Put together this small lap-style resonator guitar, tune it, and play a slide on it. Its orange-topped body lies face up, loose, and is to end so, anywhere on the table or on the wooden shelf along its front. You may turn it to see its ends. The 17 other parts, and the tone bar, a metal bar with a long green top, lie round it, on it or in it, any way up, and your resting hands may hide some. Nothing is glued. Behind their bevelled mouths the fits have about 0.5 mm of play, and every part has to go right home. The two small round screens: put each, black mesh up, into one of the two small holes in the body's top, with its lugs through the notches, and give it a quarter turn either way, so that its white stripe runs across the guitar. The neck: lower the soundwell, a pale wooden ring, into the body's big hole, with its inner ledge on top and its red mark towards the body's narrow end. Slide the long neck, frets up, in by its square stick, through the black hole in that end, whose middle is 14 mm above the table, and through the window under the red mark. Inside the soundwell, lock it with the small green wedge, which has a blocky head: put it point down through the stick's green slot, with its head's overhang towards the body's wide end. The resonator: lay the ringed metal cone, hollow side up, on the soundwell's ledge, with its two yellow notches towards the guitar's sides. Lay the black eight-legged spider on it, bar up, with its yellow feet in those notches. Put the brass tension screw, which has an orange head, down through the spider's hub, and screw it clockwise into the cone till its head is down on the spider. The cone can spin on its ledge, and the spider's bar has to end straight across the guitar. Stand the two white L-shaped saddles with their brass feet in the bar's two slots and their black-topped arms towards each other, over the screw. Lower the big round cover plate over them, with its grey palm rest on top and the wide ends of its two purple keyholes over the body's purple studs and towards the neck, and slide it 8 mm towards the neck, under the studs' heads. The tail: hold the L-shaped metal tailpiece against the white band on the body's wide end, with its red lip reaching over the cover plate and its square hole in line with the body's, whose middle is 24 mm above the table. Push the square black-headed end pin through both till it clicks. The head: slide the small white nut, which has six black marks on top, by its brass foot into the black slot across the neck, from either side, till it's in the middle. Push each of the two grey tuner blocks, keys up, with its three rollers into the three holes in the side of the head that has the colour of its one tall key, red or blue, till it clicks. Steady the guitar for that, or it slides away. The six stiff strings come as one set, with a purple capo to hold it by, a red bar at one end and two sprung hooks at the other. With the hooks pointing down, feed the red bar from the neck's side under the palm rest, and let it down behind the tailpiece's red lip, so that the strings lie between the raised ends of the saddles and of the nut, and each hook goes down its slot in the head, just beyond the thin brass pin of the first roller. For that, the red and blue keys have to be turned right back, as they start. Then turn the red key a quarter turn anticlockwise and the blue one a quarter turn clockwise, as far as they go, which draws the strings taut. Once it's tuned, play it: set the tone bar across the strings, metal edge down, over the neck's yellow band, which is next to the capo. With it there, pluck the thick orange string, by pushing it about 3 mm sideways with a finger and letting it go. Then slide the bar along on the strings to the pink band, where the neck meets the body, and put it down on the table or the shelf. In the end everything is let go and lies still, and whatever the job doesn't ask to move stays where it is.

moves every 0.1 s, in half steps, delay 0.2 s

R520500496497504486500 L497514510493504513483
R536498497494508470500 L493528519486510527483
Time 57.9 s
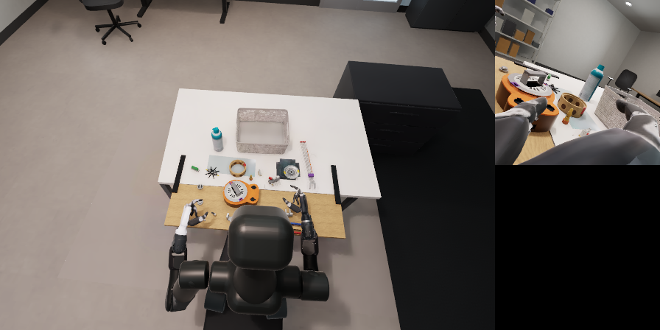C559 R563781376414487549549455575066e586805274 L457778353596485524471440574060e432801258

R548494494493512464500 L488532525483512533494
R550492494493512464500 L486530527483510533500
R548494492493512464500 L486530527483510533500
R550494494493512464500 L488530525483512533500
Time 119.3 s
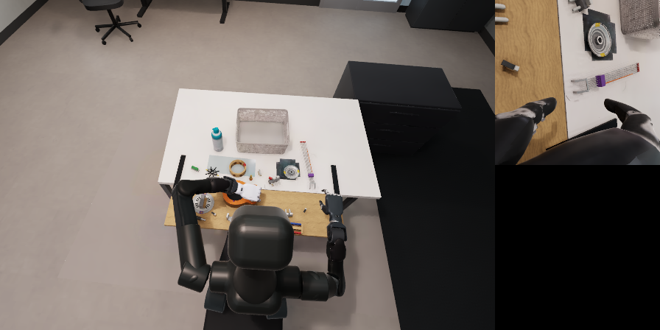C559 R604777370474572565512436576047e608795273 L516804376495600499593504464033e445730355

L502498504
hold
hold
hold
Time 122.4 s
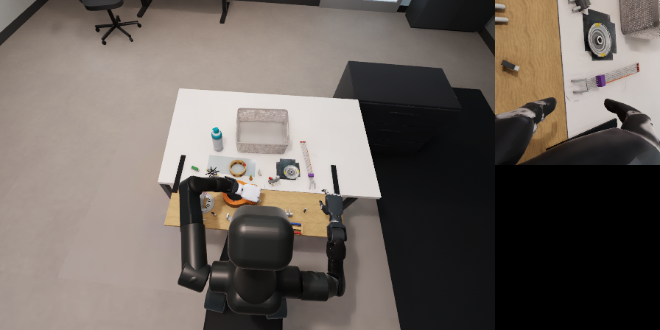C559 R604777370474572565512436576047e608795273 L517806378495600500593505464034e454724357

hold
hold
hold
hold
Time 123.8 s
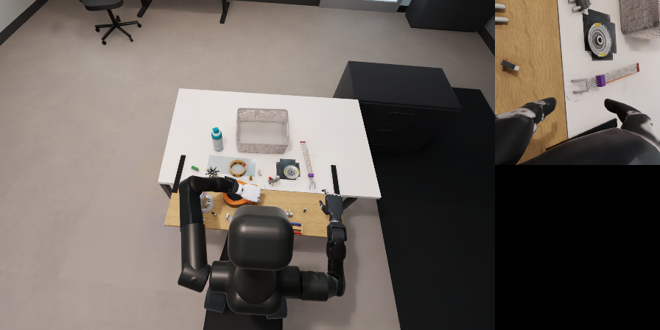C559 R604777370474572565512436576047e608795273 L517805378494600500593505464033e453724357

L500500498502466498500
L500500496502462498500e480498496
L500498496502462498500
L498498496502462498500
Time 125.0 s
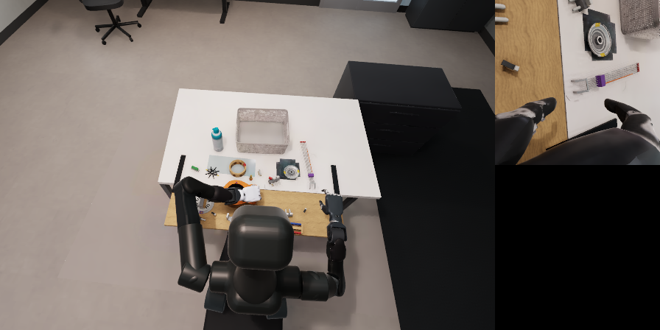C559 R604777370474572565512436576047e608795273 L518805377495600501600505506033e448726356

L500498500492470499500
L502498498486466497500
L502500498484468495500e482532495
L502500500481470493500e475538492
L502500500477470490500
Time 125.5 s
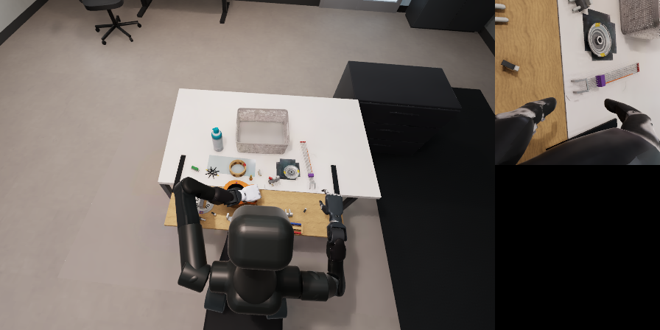C559 R604777370474572565512436576047e608795273 L518805377497600492596505526033e447729356

L500500502477470488500
L500500502477470486500
L500502500477468484500e456624457
L500502500476468482500e470632450
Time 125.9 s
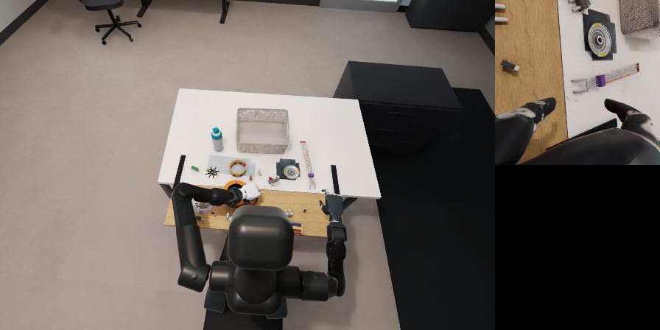C559 R604777370474572565512436576047e608795273 L518805377505597476590506543033e441742352

L502504500474468478500
L502508498474468478500
L500506498478468480500e515622437
L503508492476470478500e529618432
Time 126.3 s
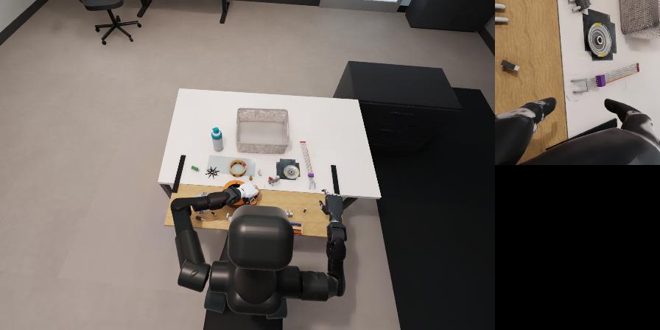C559 R604777370474572565512436576047e608795273 L518804378522591466580504560030e437763343

L503512488474470476500
L505510490476470476500
L502508494480470478500
L504506494480470476500
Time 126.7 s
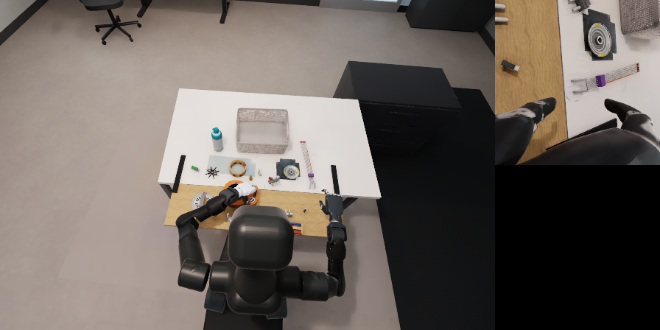C559 R604777370474572565512436576047e608795273 L517804378541582460566503575030e442782332

L505506492482470473500
L506506494484470473500
L505506492484472473500
L505506492484472473500
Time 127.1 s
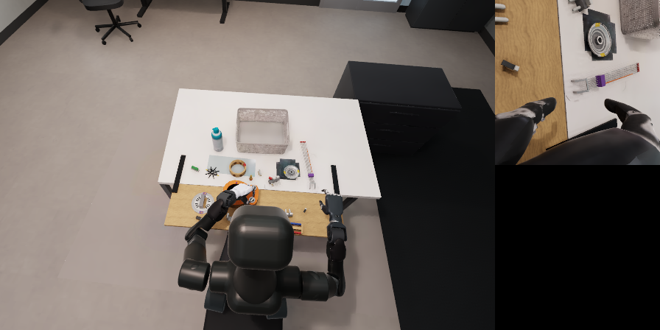C559 R604777370474572565512436576047e608795273 L517804378561571463550502586030e453794321

L507508491486470475500e583540433
L509506489488468477500e591534433
L511504489493482483500
L511504489495496490500
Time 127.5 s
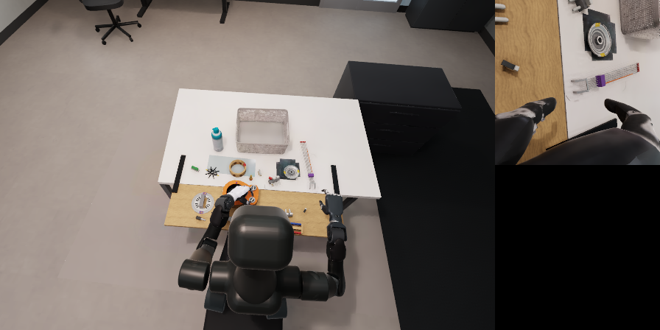C559 R604777370474572565512436576047e608795273 L517804378578558475530501595030e464801311

L506504496
L502504498
L500504498
L500504498
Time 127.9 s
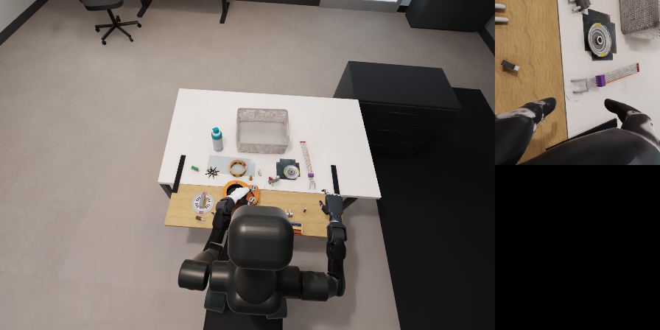C559 R604777370474572565512436576047e608795273 L518804377580554476528501596030e469803307

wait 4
L500502498498500500521
L500502498498500500521
L500502500500500500510
hold
hold
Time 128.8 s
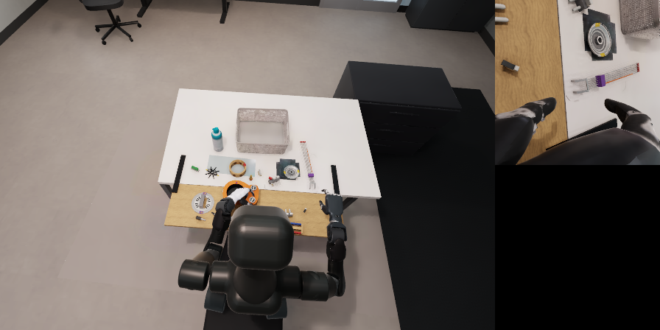C559 R604777370474572565512436576047e608795273 L518805377580554475529502596042e469803308

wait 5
L498496500500514500500
L496494500498528498500
L490494505498532498500e479482538
L489494507498532500500e479480542
L491492509498530498500
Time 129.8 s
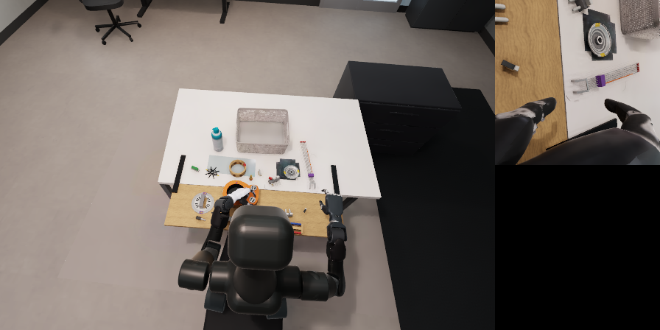C559 R604777370474572565512436576047e608795273 L518805376576553461544503590043e466802311

L491494509500530500500
L493496509500532502500
L494498506500534502500e450460554
L496498506502520502500e459472537
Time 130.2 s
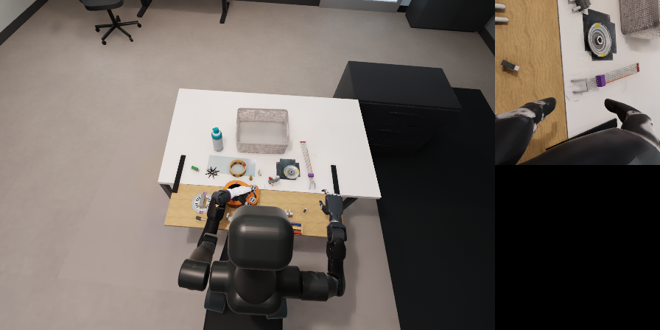C559 R604777370474572565512436576047e608795273 L517805376566550444563503577043e461798318

L489500511505504508500
L496496506
L500494502
L500494502
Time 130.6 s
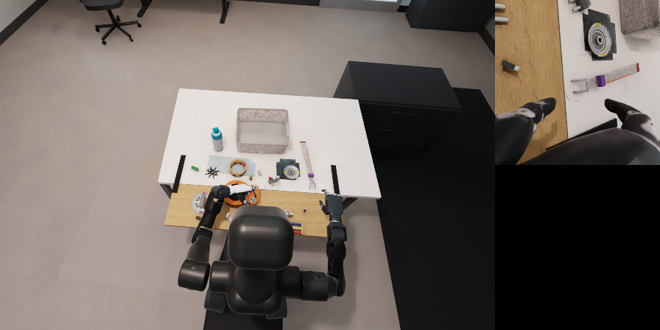C559 R604777370474572565512436576047e608795273 L517805377560551438570504571043e457794323

L500496502
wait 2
L498498500500500500482
L500500500500500500482
L500500500500500500492
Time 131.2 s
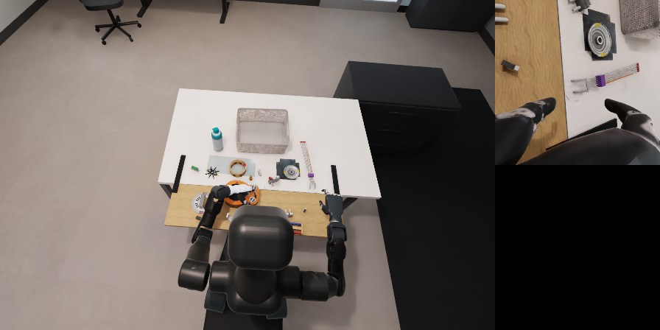C559 R604777370474572565512436576047e608795273 L517805377560551438570504571039e457794323

hold
hold
hold
hold
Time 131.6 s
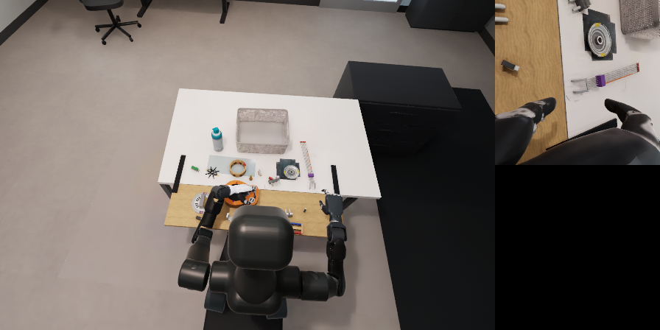C559 R604777370474572565512436576047e608795273 L517805377560551438570504571032e457795322

hold
L500500500500486498500
L500500500500472498500
L500498498500466498500
L500498498500466498500e505524461
L502498496502468496500e513524461
L504500494502470498500
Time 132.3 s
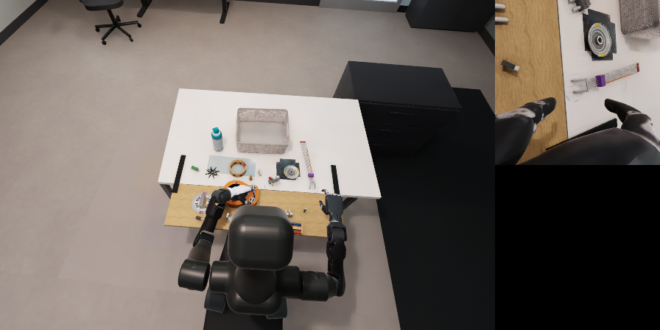C559 R604777370474572565512436576047e608795273 L517805377571551452553505584032e459798317

L504498496502468498500
L504498494500468498500
L504498494500482498500e549516466
L504498496500494494500
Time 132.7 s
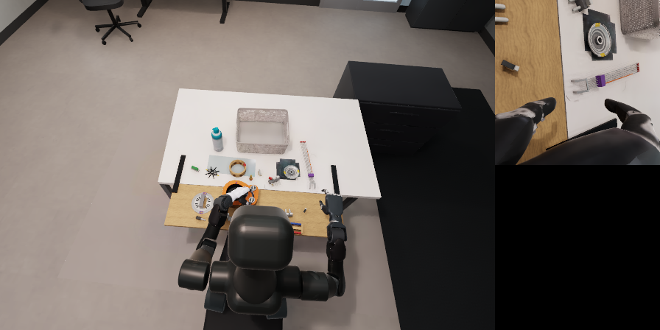C559 R604777370474572565512436576047e608795273 L517805377579553470533503594032e463802311

L504498498
hold
hold
hold
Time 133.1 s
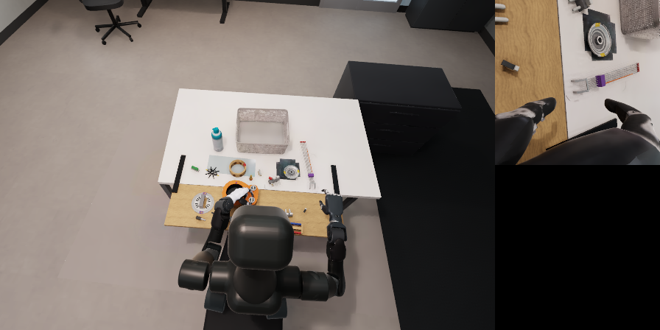C559 R604777370474572565512436576047e608795273 L517805377581552473530503595032e468803308

L500500498500500500521
L502500498500500500521
L500500500500500500510
hold
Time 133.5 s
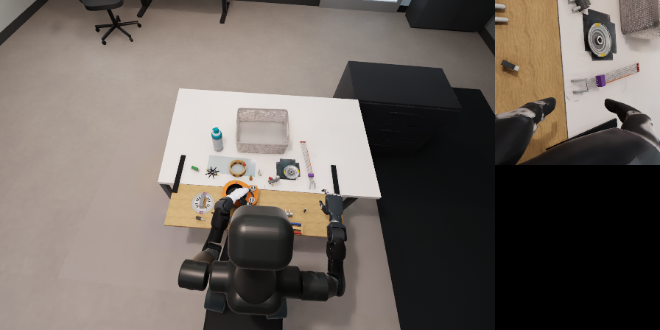C559 R604777370474572565512436576047e608795273 L517804377581552473530503595043e468803308

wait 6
L484480505
L469460513
L473468514
L489482511e509496507
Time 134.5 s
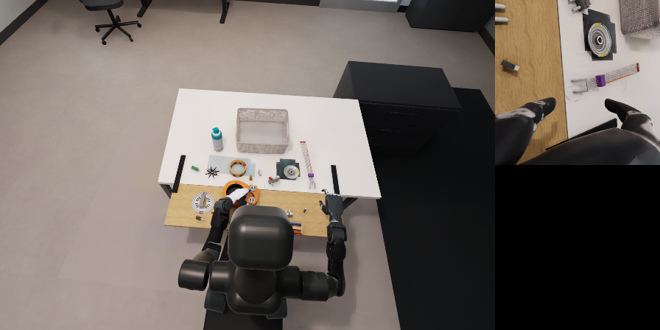C559 R604777370474572565512436576047e608795273 L515802376581551471531505595044e467803309

L498496502e514500499
hold
hold
hold
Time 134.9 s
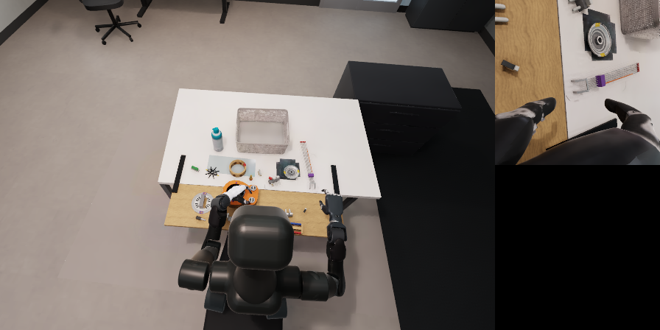C559 R604777370474572565512436576048e608795273 L514799378581551472531503595044e467802311

hold
L490490525502496502477
L480480552504490506477
L482478552506490506491e526482530
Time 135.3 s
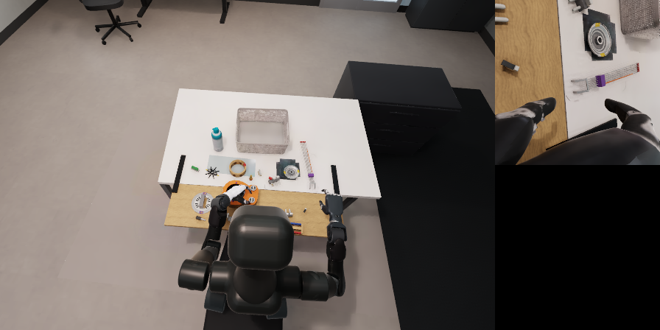C559 R604777370474572565512436576048e608795273 L513799379582551473530503595036e468801312

L478486556503492508500e527478536
L479500560495494508500
L477504562495496510500
L471500566499494512500
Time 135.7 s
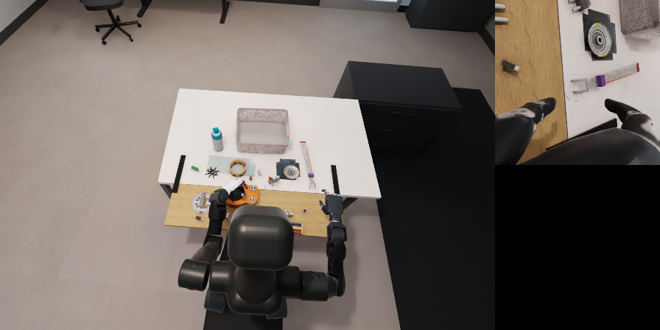C559 R604777370474572565512436576048e608795273 L509799389580556478524505597025e470798318

L464500571499492512500e510464547
L465500567499492512500e514464545
L473496566499492508500
L473496568499494510500
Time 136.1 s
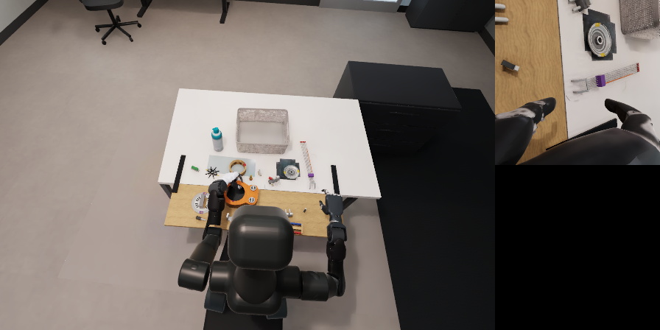C559 R604777370474572565512436576048e608795273 L501800402575563481517509598025e469791327

L471496561501496510500
L472500552501496508500
L479508542498496506500e506470528
L483510535e510472523
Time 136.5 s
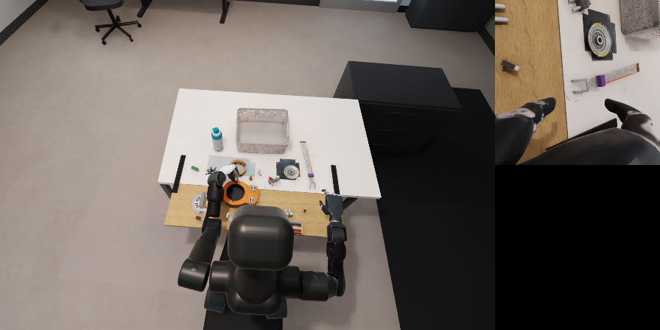C559 R604777370474572565512436576048e608795273 L497801413572567483514511598025e469785334

L492504529500498502500
L501508516
L505510510
L504514506
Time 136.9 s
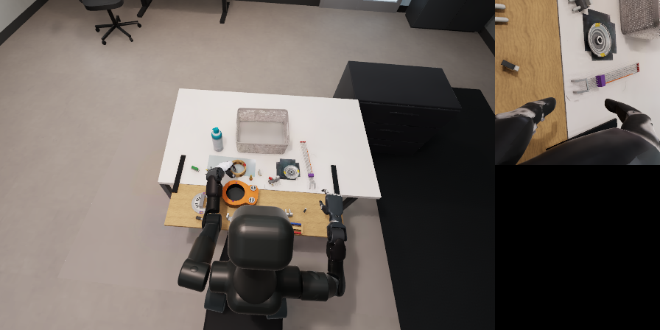C559 R604777370474572565512436576048e608795273 L494804419570569484511512599025e469781338

L506514504
L508512503
L508512501
L506510502498502500500
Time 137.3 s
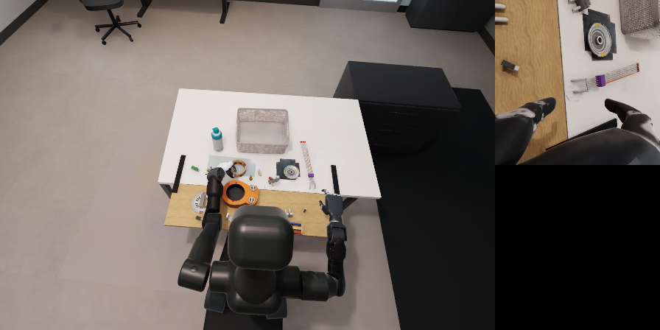C559 R604777370474572565512436576048e608795273 L494807419570570484511512599025e470781338

L504506502e512496503
L502500502e512496501
L506494502
L504496502
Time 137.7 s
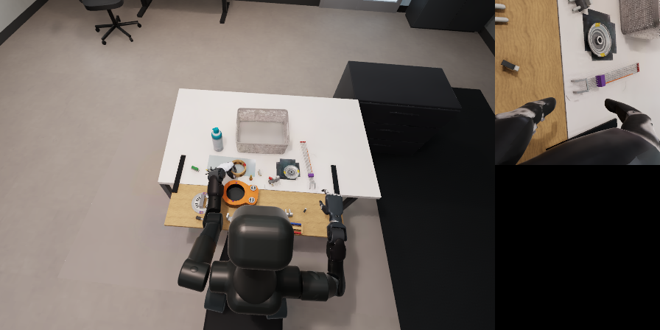C559 R604777370474572565512436576048e608795273 L494808420569570483512513599025e470780338

L502496502
L502496502
hold
hold
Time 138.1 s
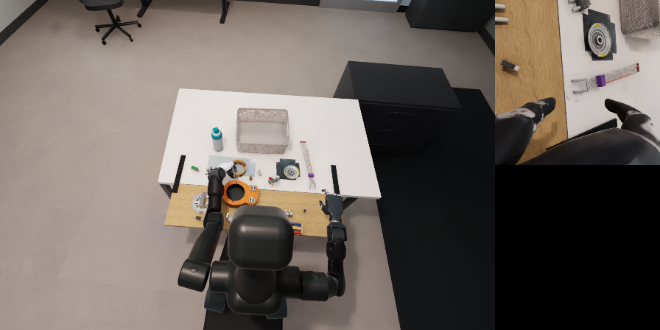C559 R604777370474572565512436576048e608795273 L495808420570570483512512599025e471780338

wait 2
L504506502
L506512506502500502500
L506510504
L506508500
L506510500
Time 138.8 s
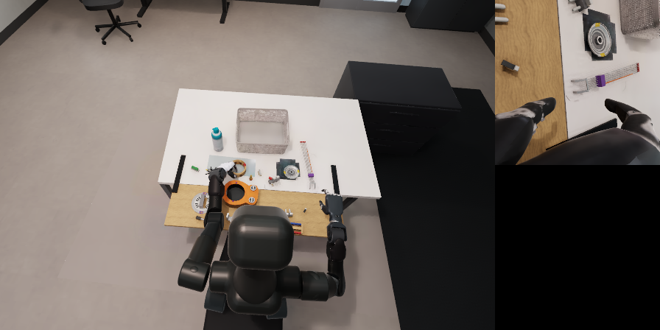C559 R604777370474572565512436576048e608795273 L496809420569570483512512599025e472780338

L506514500
L506514500
L504510498
L502506498
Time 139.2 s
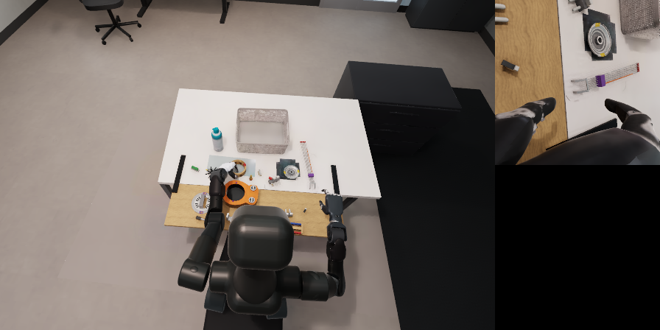C559 R604777370474572565512436576048e608795273 L497811421569570484512511599025e472780338

hold
hold
hold
L500500502500500500476
L500502500500500500476
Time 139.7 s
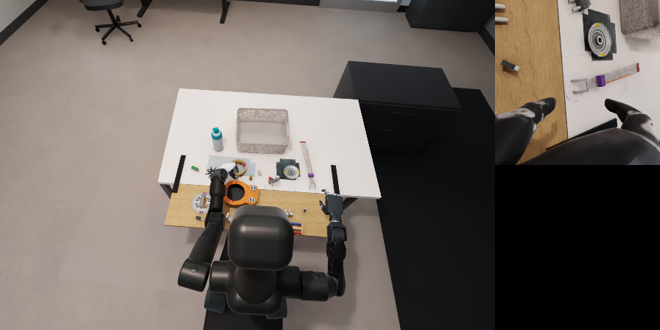C559 R604777370474572565512436576048e608795273 L497811420569570483512511599025e473780338

L500502500500500500494
L500500500498500500494
L500500500500500500494
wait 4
L500476500
L500452502
L500460504
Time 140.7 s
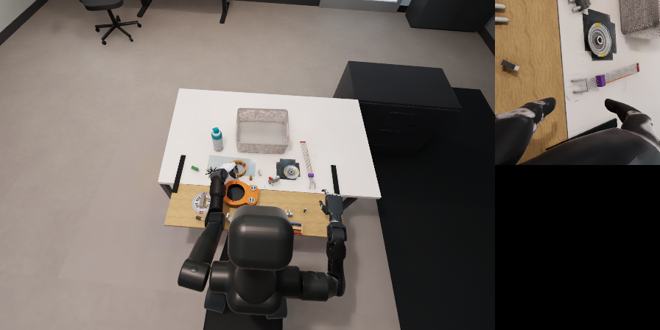C559 R604777370474572565512436576048e608795273 L497811420569570482513512598010e473780338

L501476508
L500490506
L498494502
L498496502
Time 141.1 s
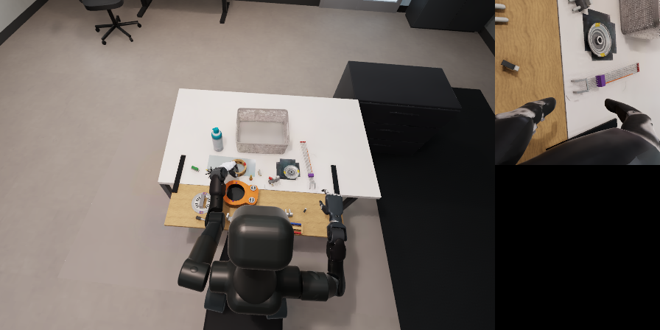C559 R604777370474572565512436576048e608795273 L497807420569570482513512598010e473779339

L500494504
L500496502
hold
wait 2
L480480502506500500494
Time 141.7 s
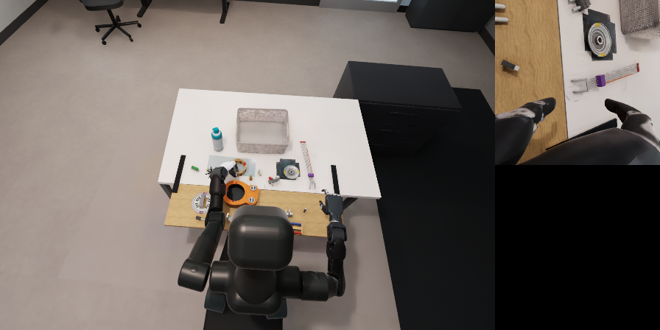C559 R604777370474572565512436576048e608795273 L497806420569570483512512598010e472780339

L462462501510500497494
L449440488518508497494
L444426472522516498494
L458442453518520501494
L477464440510522501494
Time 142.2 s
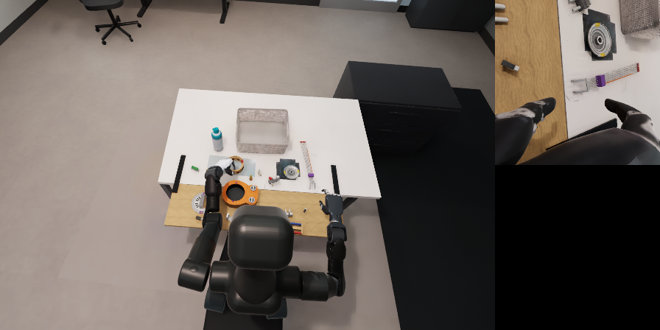C559 R604777370474572565512436576048e608795273 L491794418570570485519501598010e468781337

L487482441504522504494
L497494438500522504494e450520478
L501500432496524504494e442520475
L494510428495522508494
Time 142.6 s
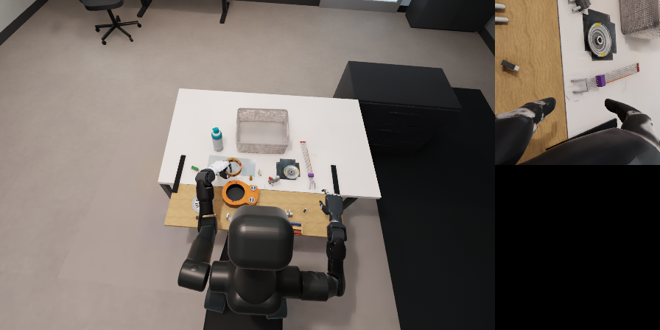C559 R604777370474572565512436576048e608795273 L489788406567571477535497594010e460785334

L496514430493520507494
L496520428491520507494
L493522434491518509494
L494522444493514507494e438496481
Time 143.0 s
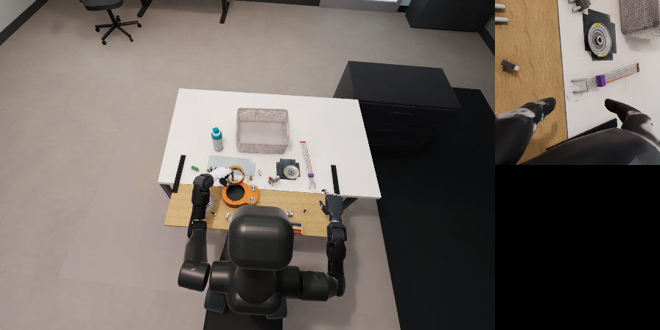C559 R604777370474572565512436576048e608795273 L490788392561571464550502587010e448787330

L494520454492512505494
L493516464494510504494
L498512470494508502494
L498508480496504502494e461486495
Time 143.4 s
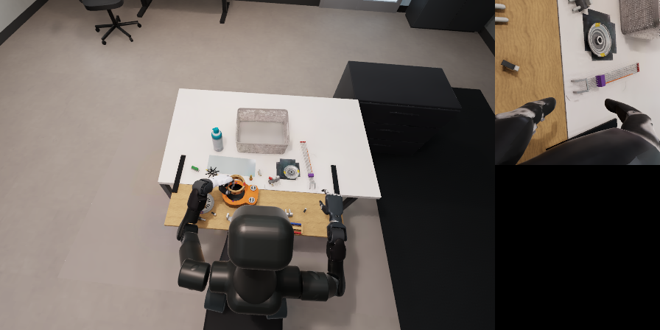C559 R604777370474572565512436576048e608795273 L490791383555571456557507582010e438786326

L499512488e459484495
L494518494
L496518496498502502494
L500518496e480492496
